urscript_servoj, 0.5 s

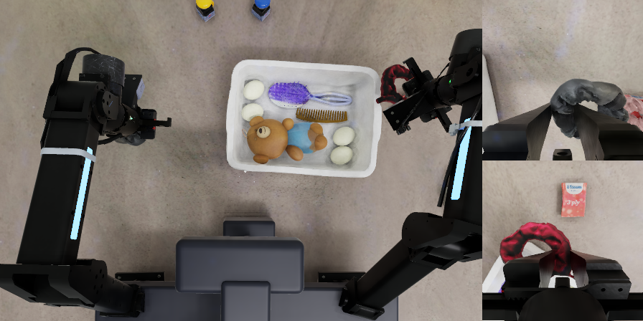R joints -15 135 128 -78 1 -137, 461 -379 154, 8 -5 -100, -85 -53 -4, 20. L joints -3 119 101 -74 6 2, 390 223 156, -3 -10 -99, 5 99 -10, 27. Camera 304 16 853, 2 -1 -100, 1 -100 2
servoj([-0.2682, 2.3634, 2.2301, -1.3575, 0.0165, -2.3958]) # right
rq_move(195) # right
servoj([-0.0498, 2.0717, 1.7681, -1.2942, 0.1037, 0.0324]) # left
rq_move(173) # left

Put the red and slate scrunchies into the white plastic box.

servoj([-0.1046, 2.2518, 2.0517, -1.3139, 0.0509, -2.1831]) # right
rq_move(255) # right
servoj([-0.3714, 2.2352, 2.1039, -1.3364, 0.1781, 0.1143]) # left
rq_move(255) # left
